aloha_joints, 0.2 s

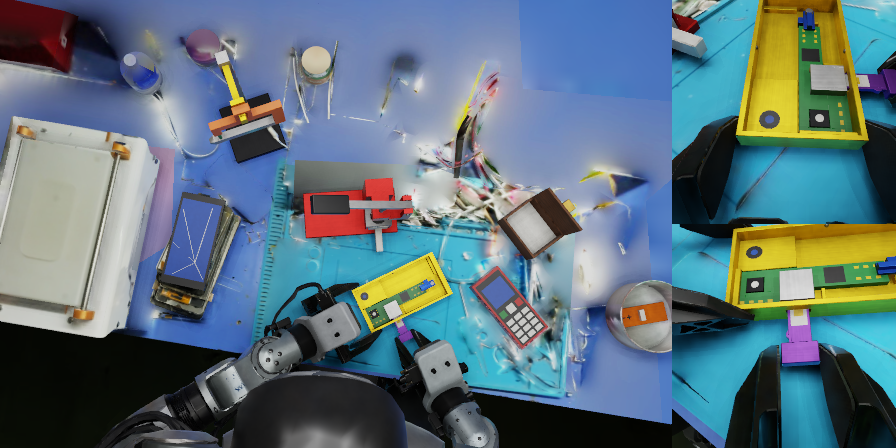R joints 40 -7 9 -27 -7 5 31, 113 -102 11, 68 43 -59, 45 -88 -13, 20. L joints -6 36 -51 -22 -11 20 -5, 153 -38 11, 40 -77 -50, -88 -47 1, 68. Camera 159 8 873, 14 0 -99, 4 -100 1
[-0.097, 0.627, -0.892, -0.388, -0.195, 0.343, -0.084, 0.83, 0.699, -0.121, 0.155, -0.468, -0.124, 0.089, 0.544, 0.24]

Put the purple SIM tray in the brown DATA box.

[-0.097, 0.627, -0.892, -0.388, -0.195, 0.343, -0.084, 0.64, 0.718, -0.132, 0.144, -0.461, -0.111, 0.070, 0.553, 0.04]
